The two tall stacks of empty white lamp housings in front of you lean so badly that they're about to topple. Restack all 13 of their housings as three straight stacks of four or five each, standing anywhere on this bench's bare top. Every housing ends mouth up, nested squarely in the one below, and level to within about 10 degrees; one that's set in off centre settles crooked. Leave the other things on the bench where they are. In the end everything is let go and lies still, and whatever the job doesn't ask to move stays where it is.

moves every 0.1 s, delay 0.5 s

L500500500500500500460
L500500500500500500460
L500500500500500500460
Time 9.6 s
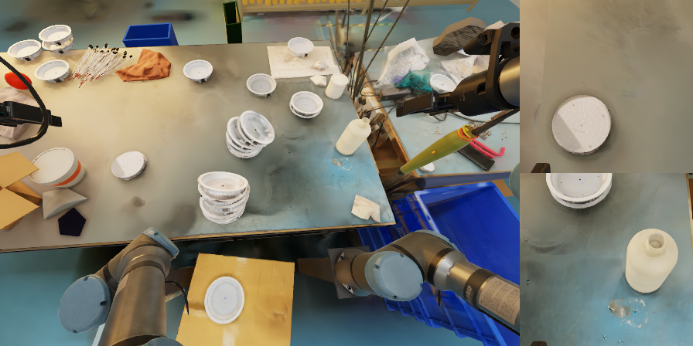C565 R599589333494587548600502509087 L382588319497588548600501504088

L500500500500500500463
L500500500500500500479
L500500500500500500488
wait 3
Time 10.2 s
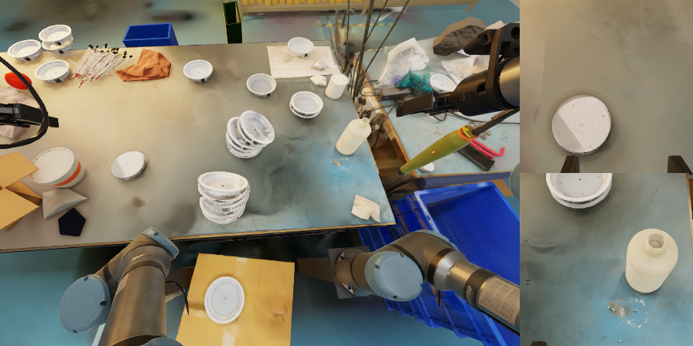C565 R599589333494587548600502509087 L382588319497588548600501504047

L501500501
L503499505499499499500
L507498510498499497500
L512498517497498495500
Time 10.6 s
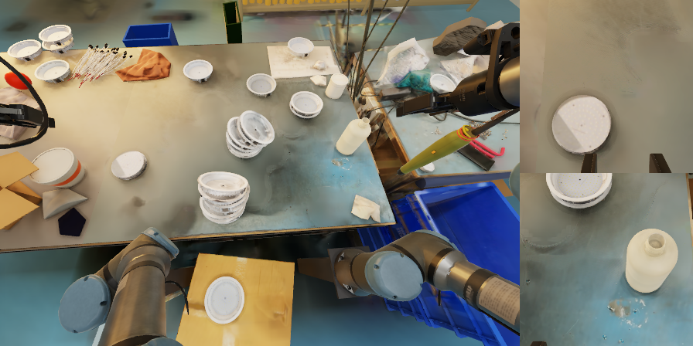C565 R599589333494587548600502509087 L382588319497588548600501504035

L517498522496498494500
L523499528495497493500
L528499533494497493500
L535502537493496493500
L542504541492496494500
L551507543492495495500
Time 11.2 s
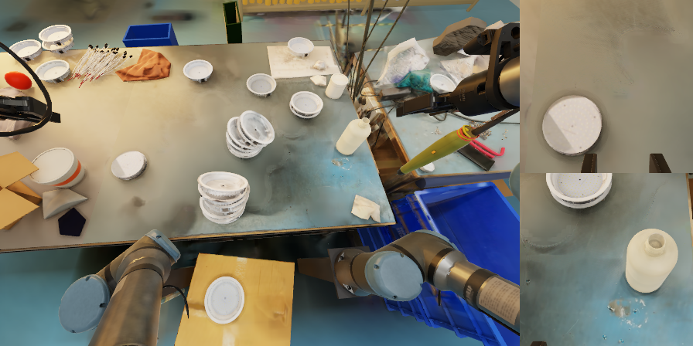C565 R599589333494587548600502509087 L387588326502590544600495506035

L559510544492495496500
L567514543491494497500
L575517541491494498500
L582521537492494499500
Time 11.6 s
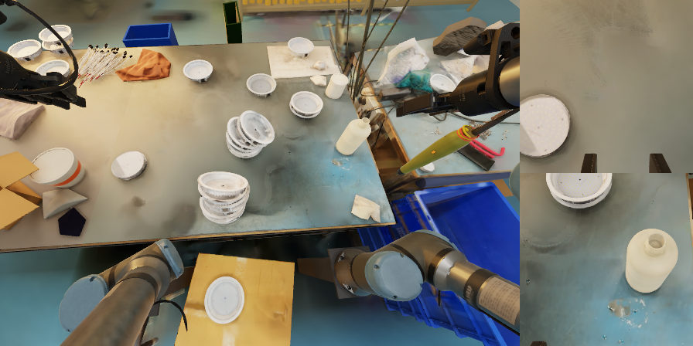C565 R599589333494587548600502509087 L401589339508593535598487512035

L588524531493495500500
L591526524493495501500
L593527517494495502500
L591528510495495502500
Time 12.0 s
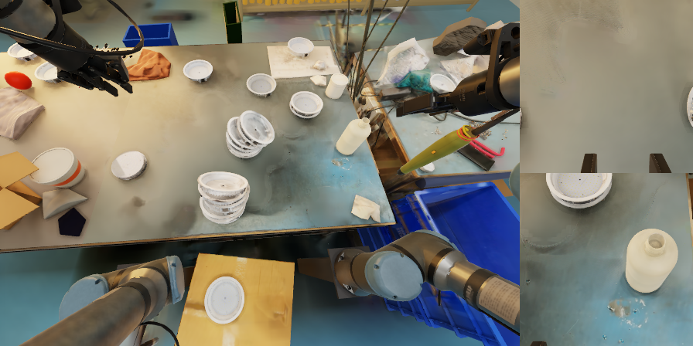C565 R599589333494587548600502509087 L426594354509596525597486521035

L586528505496495503500
L579526500497496503500
L569524495498497503500
L557521493499498502500
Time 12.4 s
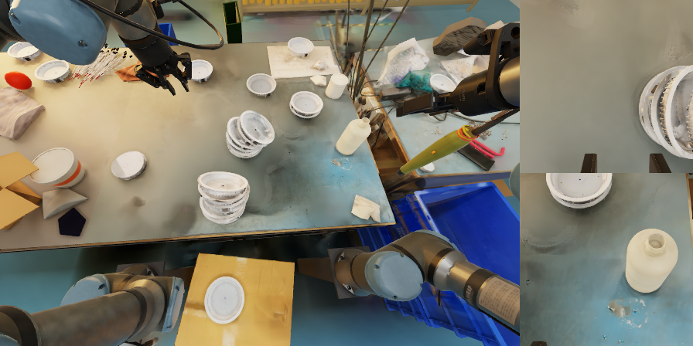C565 R599589333494587548600502509087 L455602361506598518596489527035

L542516494
L526510496500499501500
L511504499
L503501500
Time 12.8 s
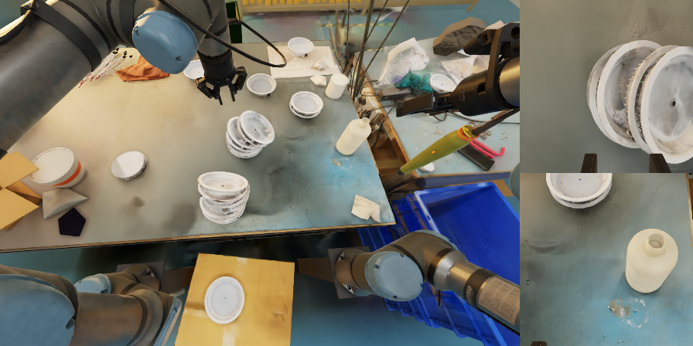C565 R599589333494587548600502509087 L487613360502599514594494533035

hold
hold
hold
L494522509499499500500
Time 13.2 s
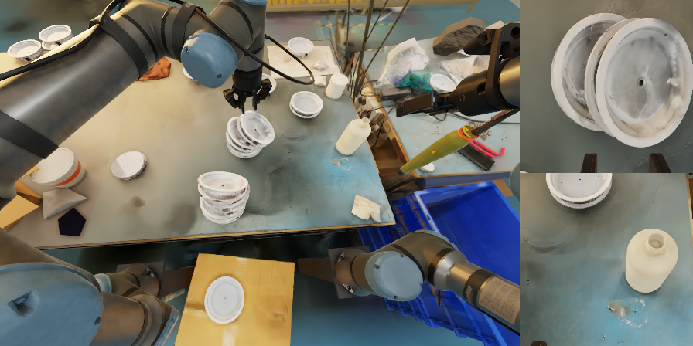C565 R599589333494587548600502509087 L496616359500599514594495534035

L481562523497498500500
L474579528497498499500
L481552517
L494516505
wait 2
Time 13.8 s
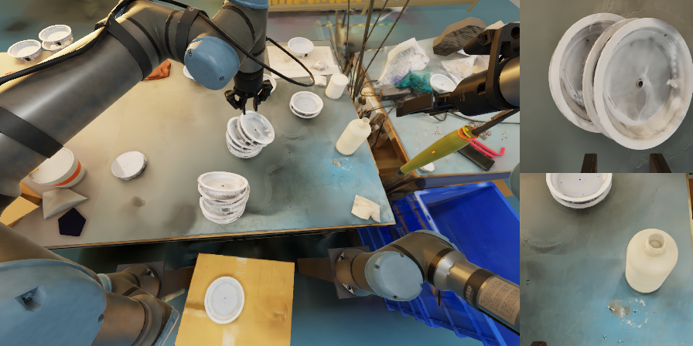C565 R599589333494587548600502509087 L492629364500599512593495536035

hold
L500514503
L499541507
L498552508
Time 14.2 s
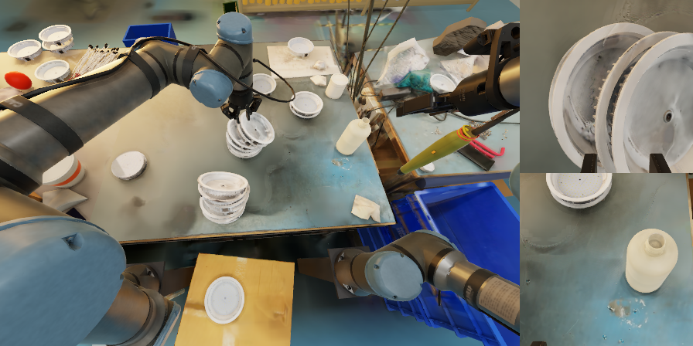C565 R599589333494587548600502509087 L489637366501599512593495536035

L498535504
L499510501
hold
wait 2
L500500500501500501465
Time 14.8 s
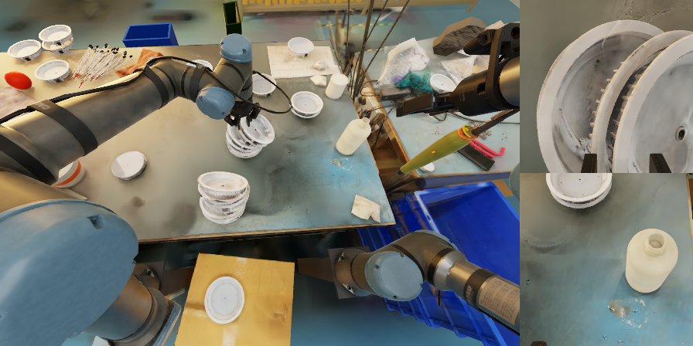C565 R599589333494587548600502509087 L489651369501599512593495536035

L500500500501500501465
L500500500500500501466
L501499500500500500481
L501499500500500500488
L500500501500500500488
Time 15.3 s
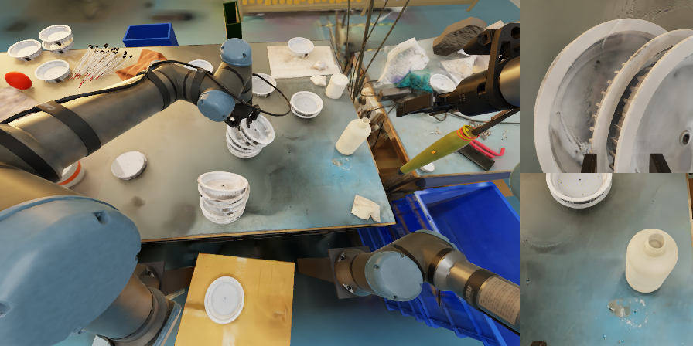C565 R599589333494587548600502509087 L489651369501599512593495536035

L502496500500500500488
L505492501
L512481502
L517472504
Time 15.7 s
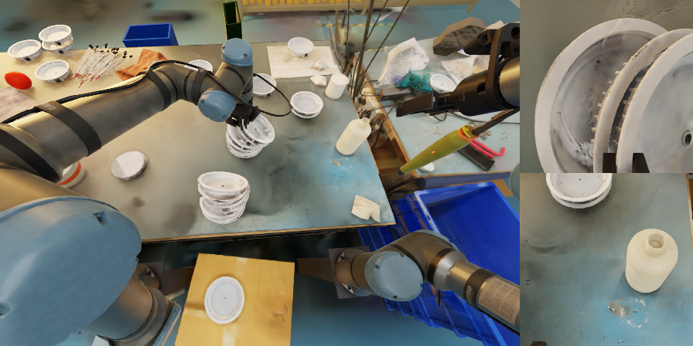C565 R599589333494587548600502509087 L489651369500599512593495536012

L520468504
L520469504
L513481502
L506492501
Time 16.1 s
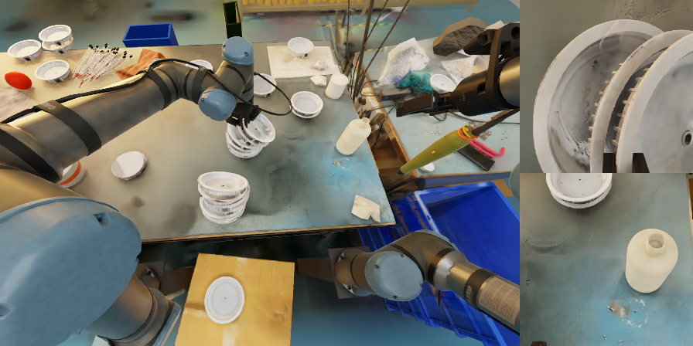C565 R599589333494587548600502509087 L491646369500599512593495536012

hold
hold
hold
L503503498499502499490
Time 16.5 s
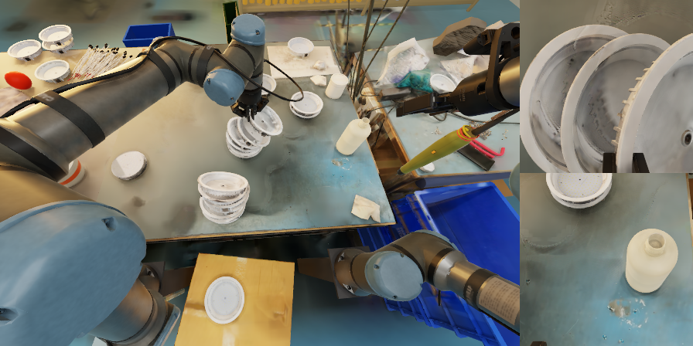C565 R599589333494587548600502509087 L497637370500599512593495536012

L512509493498506498490
L524517485496513495490
L536525476494519492490
L545530468493525489490
L552533461493529487490
L555534456493531485490
L556533451494532484490
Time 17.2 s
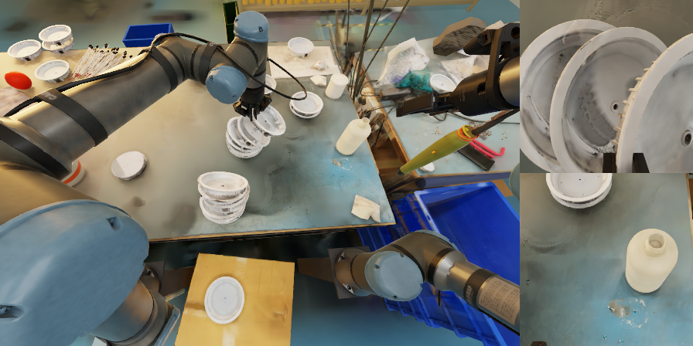C565 R599589333494587548600502509087 L503641367505599509596493527012

L555530449495532482490
L552526448496531482490
L546522450496528482490
L539518454497525483490
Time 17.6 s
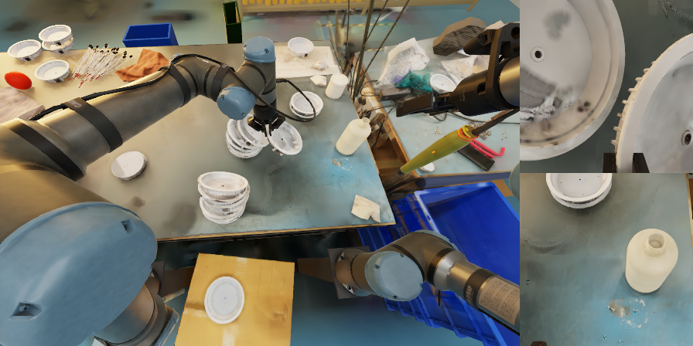C565 R599589333494587548600502509087 L519651354520598497598480497012

L531514460498520485490
L523510470499515488490
L514506480500509493490
L507502492500504497490
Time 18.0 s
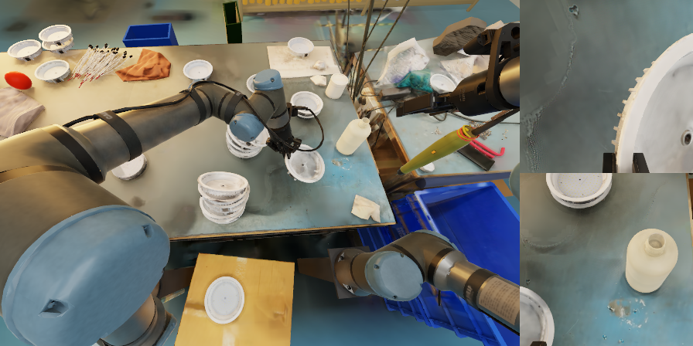C565 R599589333494587548600502509087 L537661335537591480583458463012

L502500497
hold
hold
hold
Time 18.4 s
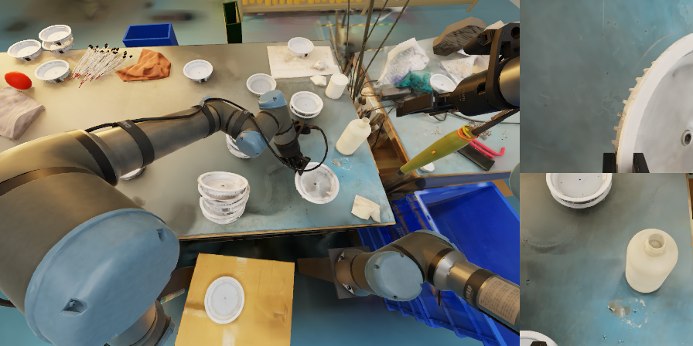C565 R599589333494587548600502509087 L546665323545584469566445448012

L501518500
L500552501
L499567500
L499544499
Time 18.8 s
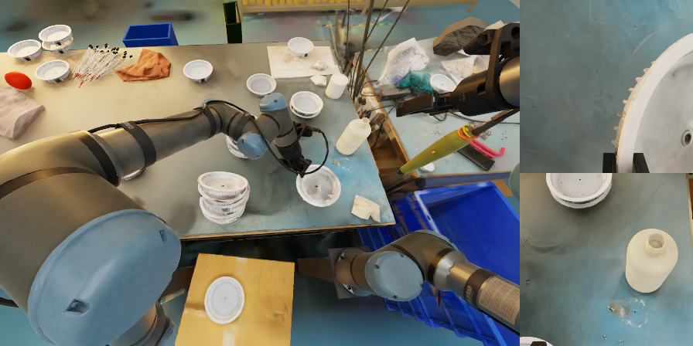C565 R599589333494587548600502509087 L547665323545584469565445448012

L499514500
hold
hold
hold
L500501501
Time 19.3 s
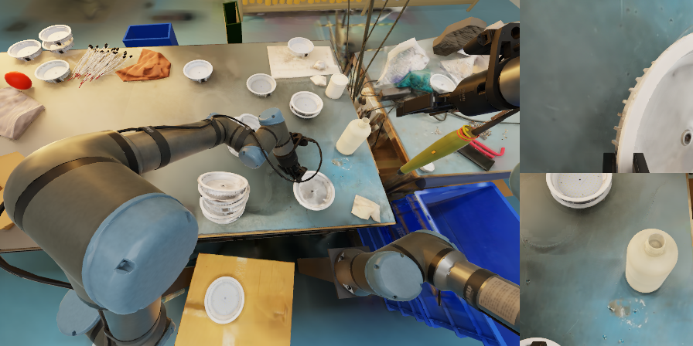C565 R599589333494587548600502509087 L547683323545584469565445448012

L500502501500500499490
L500503501
L500503500
L500503500
L500502500
L500503500
L500503500
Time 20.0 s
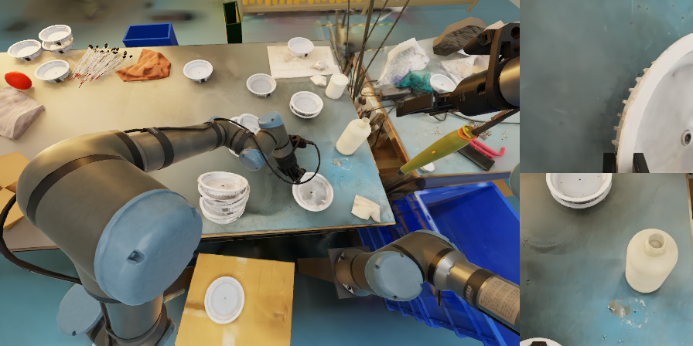C565 R599589333494587548600502509087 L547683323546583469565445448012

L500503500
L500502500
L500502500
L500503500
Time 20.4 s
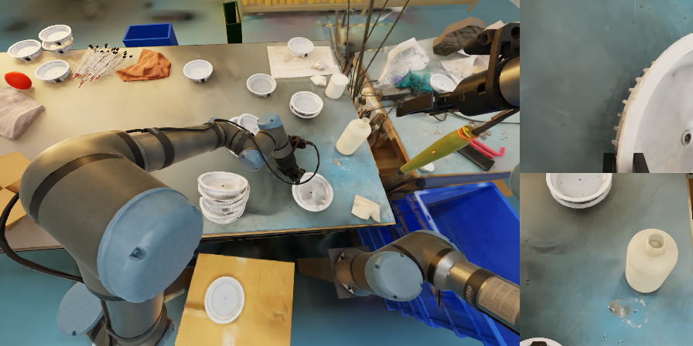C565 R599589333494587548600502509087 L547684323546583469565445448012

L500503500
L500503500
L500502500
L500502499
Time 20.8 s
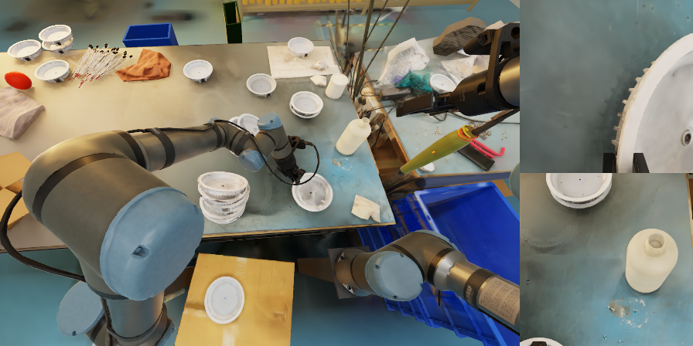C565 R599589333494587548600502509087 L547685323546583469565445448012

L500502499
L500503500
L500503500
L500503500
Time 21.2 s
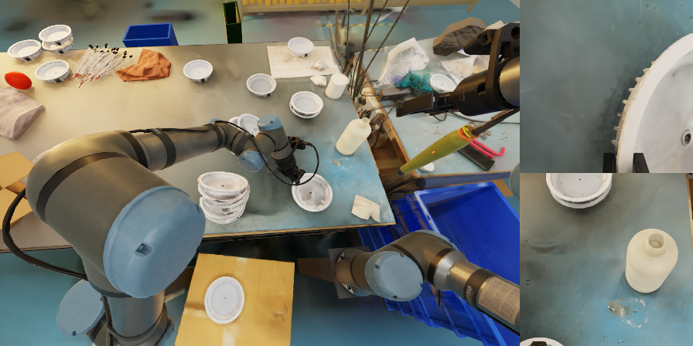C565 R599589333494587548600502509087 L547686323546583469565445448012

hold
L500503500
L500503500
L500503499
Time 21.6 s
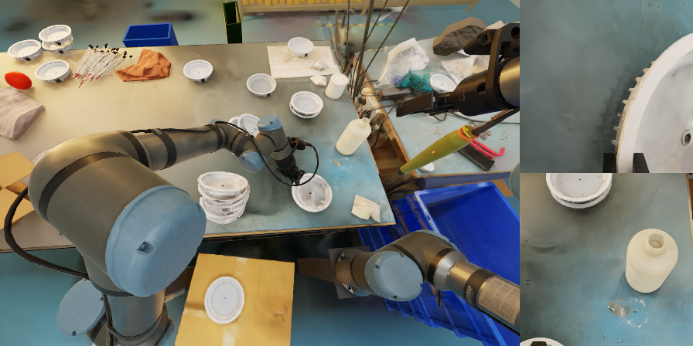C565 R599589333494587548600502509087 L547687323546583469565445448012

L499502499
L500502499
L500502500
L500503500
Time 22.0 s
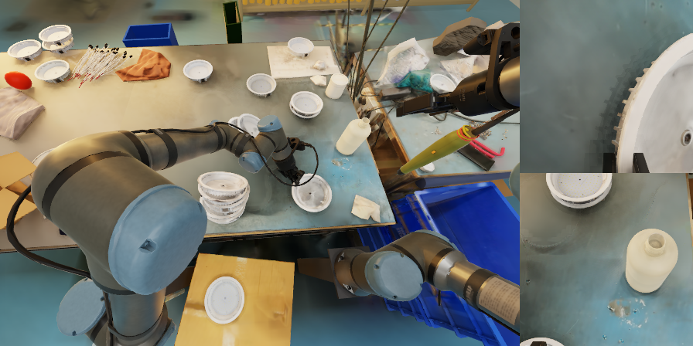C565 R599589333494587548600502509087 L547688323546583469565445448012

L500500500
hold
hold
L500499500
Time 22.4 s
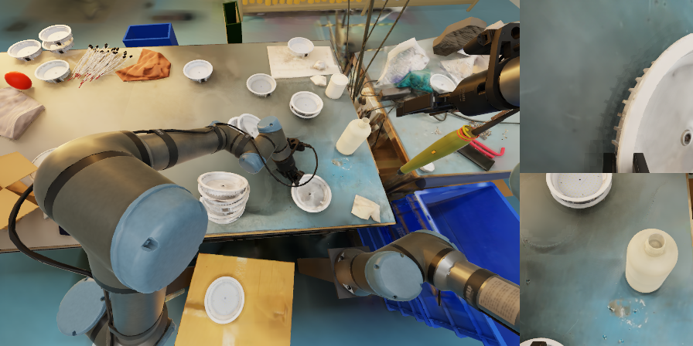C565 R599589333494587548600502509087 L547688323546583469565445448012

L500498501
L500498501
L501499501
hold
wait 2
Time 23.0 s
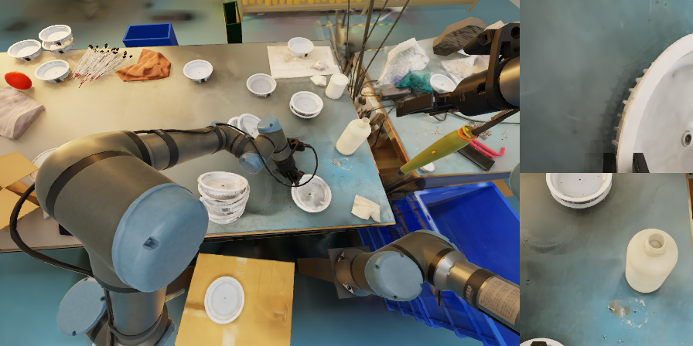C565 R599589333494587548600502509087 L547688323546583469565444448012

hold
L500499500500500500523
L500499500500500500523
L500499500500500500523
L499498501500500500515
L496493502
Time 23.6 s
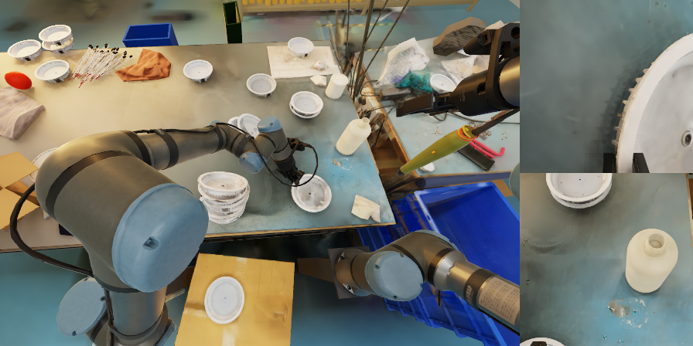C565 R599589333494587548600502509087 L547688323546583469565445448012

L493487505
L484472512
L476462518
L469452524
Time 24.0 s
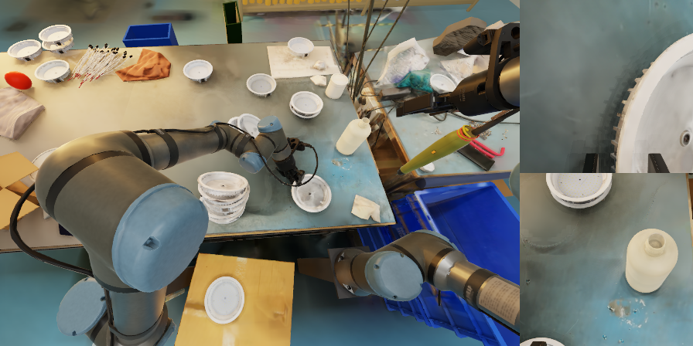C565 R599589333494587548600502509087 L547688323546583469565445448035

L466450527
L466451528
L468455527
L481473516
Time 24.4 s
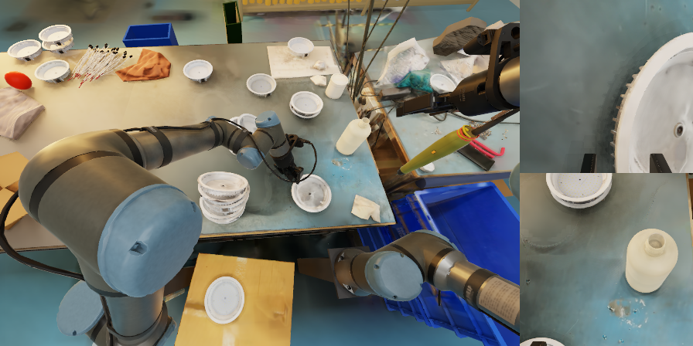C565 R599589333494587548600502509087 L541678327546583468565445448035

L491488507
hold
hold
L494498507500498502500
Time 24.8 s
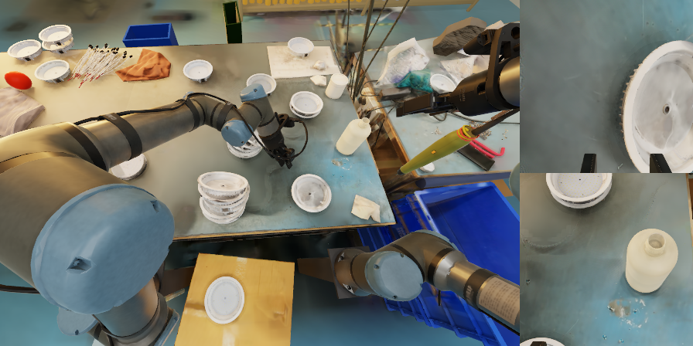C565 R599589333494587548600502509087 L530663336546583469565444448035

L481494525500493509500
L462487548499485519500
L443480567499478527500
L428473574500474531500
L420466572501473531500
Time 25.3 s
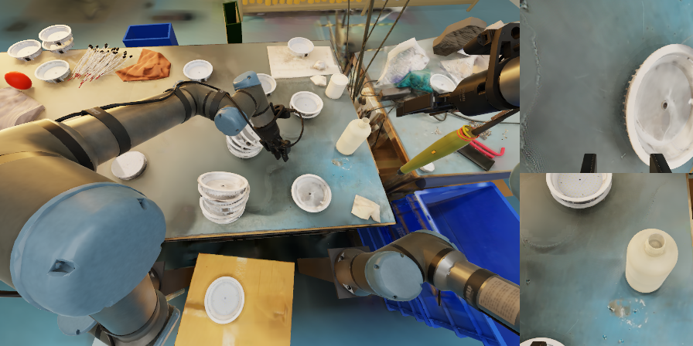C565 R599589333494587548600502509087 L527660339545584469567446449035

L420463562502474529500
L431466547503478524500
L454477529503486516500
L479490513501494507500
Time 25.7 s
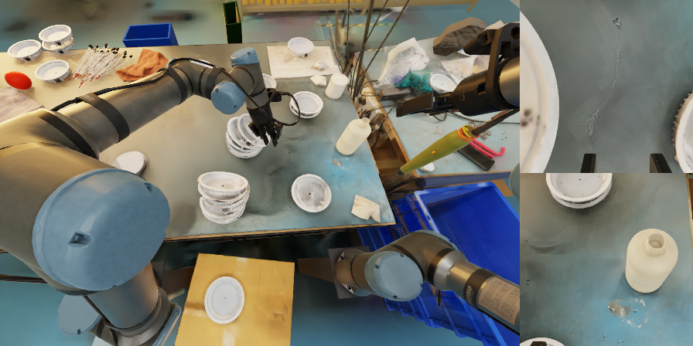C565 R599589333494587548600502509087 L507651363522595479591472470035

L494499503
L499502500
L500502500
hold
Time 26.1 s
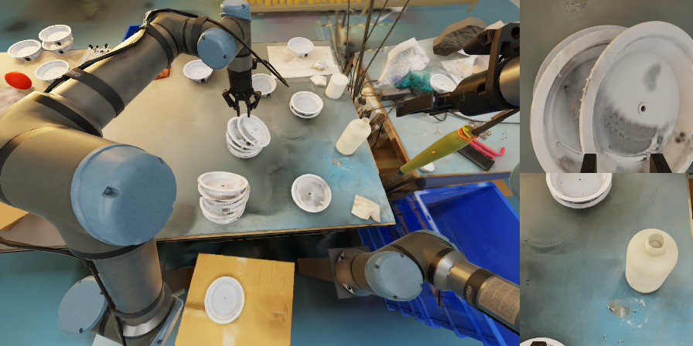C565 R599589333494587548600502509087 L485640379500599486600499493035

hold
hold
hold
hold
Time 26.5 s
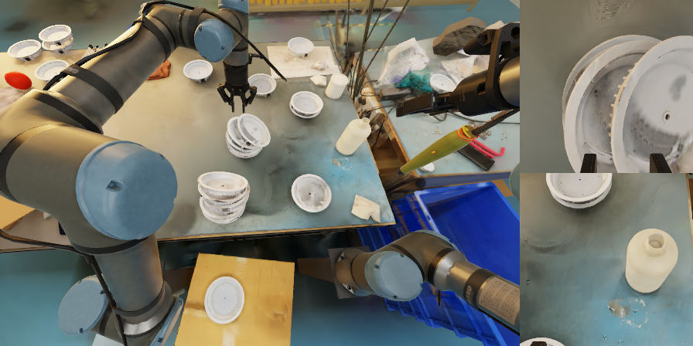C565 R599589333494587548600502509087 L485640380499599485600500494035

hold
hold
L500516499
L499546494
L498558491
L499538492
L500510497
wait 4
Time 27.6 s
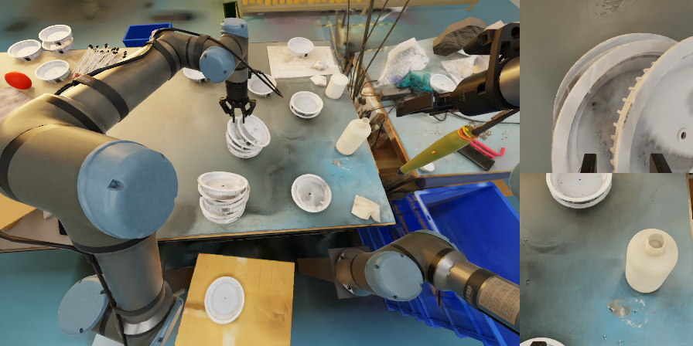C565 R599589333494587548600502509087 L484655377499599485600500494035

L501499500501500500465
L501499500501500500465
L500499500501500500465
L500499500500500500480
L500500500500500500490
L500500500500500500490
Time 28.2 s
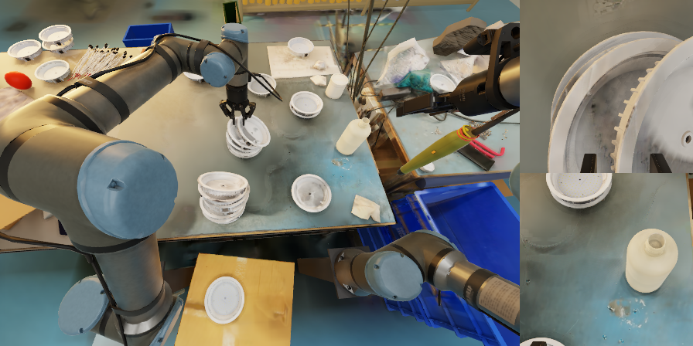C565 R599589333494587548600502509087 L484656377499599486600500494028

L503497501500500500490
L505493501
L512481502
L517475503
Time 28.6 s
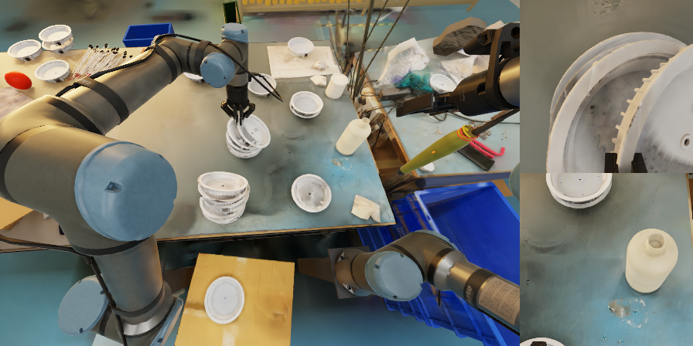C565 R599589333494587548600502509087 L484655377499599486600500494010

L522470504
L522471504
L514482502
L506493501
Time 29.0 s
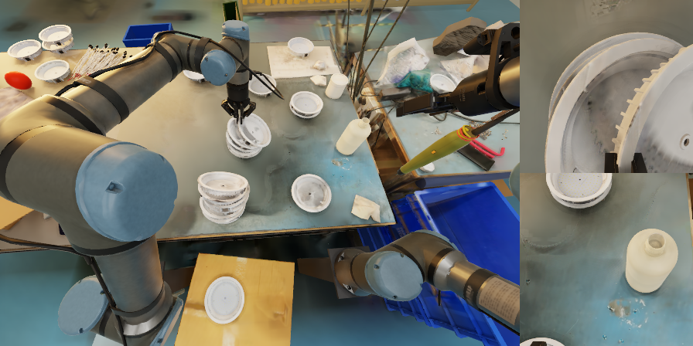C565 R599589333494587548600502509087 L486652377499599486600500494010

hold
hold
hold
L510506495499502498490
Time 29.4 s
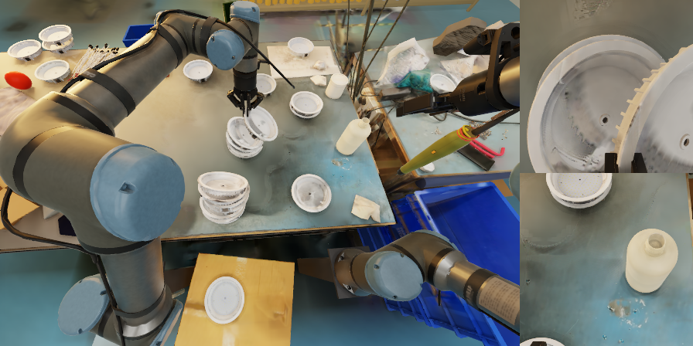C565 R599589333494587548600502509087 L493641379499599486600500494010

L534518480497509492490
L567535458494519484490
L592546434493527477490
L603548417492531472490
L600545405493532471490
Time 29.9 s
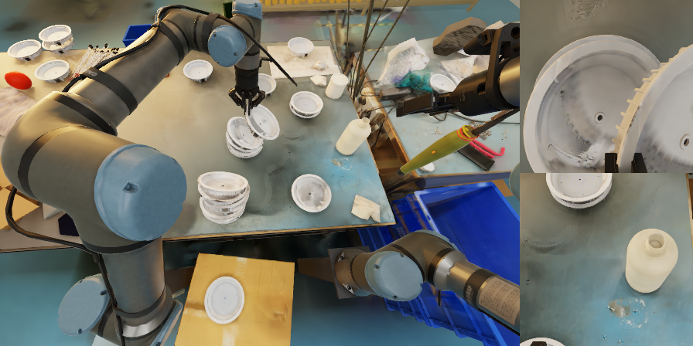C565 R599589333494587548600502509087 L495643377501599485600498492010

L587535406494529472490
L566526418495523477490
L540513445497515484490
L518504475499507492490
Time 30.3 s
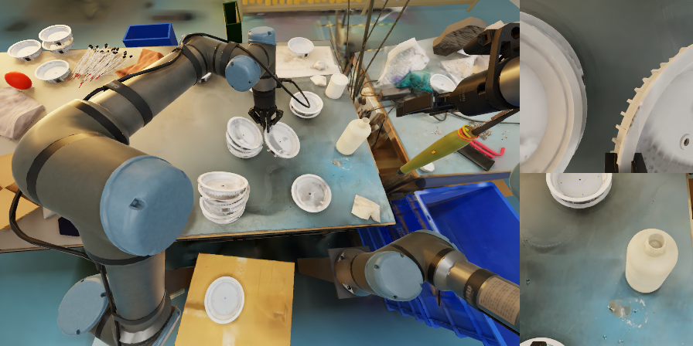C565 R599589333494587548600502509087 L527659353522594472587469462010

L504500494
L500498500
hold
hold
